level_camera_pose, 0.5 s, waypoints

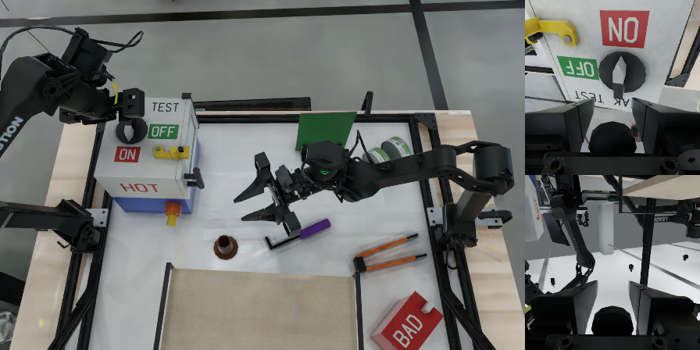R -44 768 296, -92 0 -40, 40 -1 -92, 36. L -308 745 501, 24 91 33, -97 24 6, 41. Camera 1034, -1 90 43, 100 1 0
R489692324408500460540499408036 L423686375524591533403524506041

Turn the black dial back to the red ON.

R489692324408499461539499408036 L421668372542570558410540516070
